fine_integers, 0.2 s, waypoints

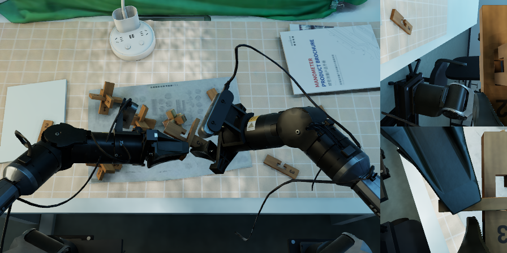R 209 -19 228, 13 68 -72, 93 -33 -15, 44. L 188 24 234, 9 -94 -32, 4 -32 95, 24. Camera -21 -4 855, 38 1 -92, 2 -100 0
20926,-1919,22763,-20883,-13794,-7044,4403,18808,2376,23417,18956,988,614,2432

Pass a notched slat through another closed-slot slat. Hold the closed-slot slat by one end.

20347,-3626,23119,-20880,-13809,-7022,4416,18834,2386,23398,18966,996,626,0
